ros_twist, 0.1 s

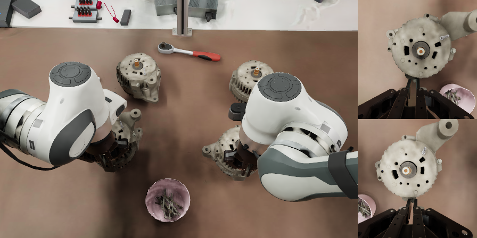R 342 -164 128, 0 -1 -100, -6 -100 1, 8. L 361 196 127, 0 1 -100, 21 -98 -1, 13. Camera 0 0 911, 53 1 -84, 2 -100 0

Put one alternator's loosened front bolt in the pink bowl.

right_twist: {linear: {x: 0.005, y: -0.008, z: 0.006}, angular: {x: 0.03, y: -0.02, z: 1.24}}
right_gripper: {position: 0.000}
left_twist: {linear: {x: 0.001, y: 0.004, z: 0.000}, angular: {x: 0.01, y: 0.01, z: -0.87}}
left_gripper: {position: 0.013}
